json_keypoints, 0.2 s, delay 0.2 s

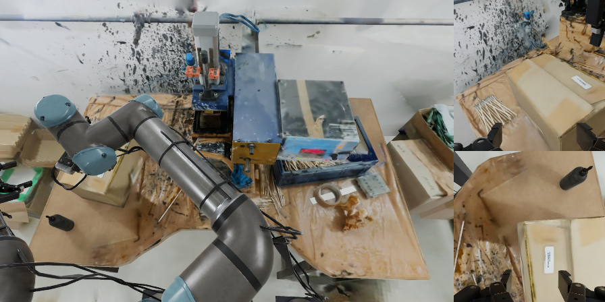R 430 445 273, 8 13 -99, 28 95 15, 60. L 392 692 263, 67 -46 -58, -65 -75 -16, 88. Camera 77 16 996, 50 2 -87, 4 -100 0
{"right": {"points": [420.5, 428.6, 391.9, 418.5, 406.9, 267.3, 441.1, 482.5, 279.4]}, "left": {"points": [311.0, 746.7, 332.2, 356.9, 651.6, 253.9, 426.5, 731.8, 271.1]}}

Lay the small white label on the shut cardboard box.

{"done": true}
